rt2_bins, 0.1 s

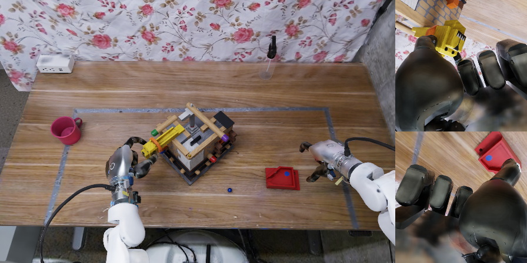R 485 -354 164, -1 14 -99, -100 -2 0, 85, tips -9 -124 241, -11 -227 240, 9 -150 145, 31 -152 139, 49 -153 126. L 512 145 207, 63 -53 -57, 65 76 1, 34, tips -34 149 227, -34 196 225, -17 159 128, 3 163 122, 21 171 111. Camera 109 -12 1041, 49 1 -87, 2 -100 0

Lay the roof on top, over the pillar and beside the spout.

0 127 131 122 127 129 128 20 128 128 128 128 128 128 128 128 128 128 128 128 128 128 128 128 128 128 128 128 128 255 128 128 128 128 128 128 128 128 128 128 128 128 128 128 128
